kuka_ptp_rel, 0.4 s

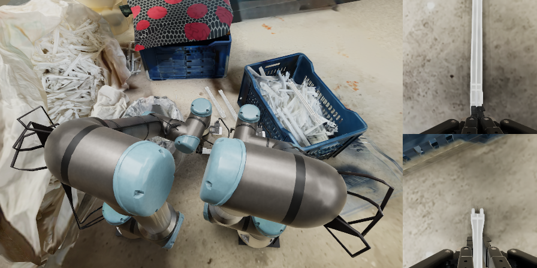R joints 78 -96 148 -142 -91 -101, 320 -177 23, 0 -2 -100, -100 0 0, 16. L joints -107 -93 -136 -42 92 -107, 323 6 36, -1 3 -100, -100 1 1, 3. Camera -156 -32 953, 52 3 -85, 7 -100 0

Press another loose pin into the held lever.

R: GRIP(0.3)
L: PTP_REL {A1 0.00, A2 -0.46, A3 -0.17, A4 0.63, A5 0.00, A6 0.00}
L: GRIP(0.3)
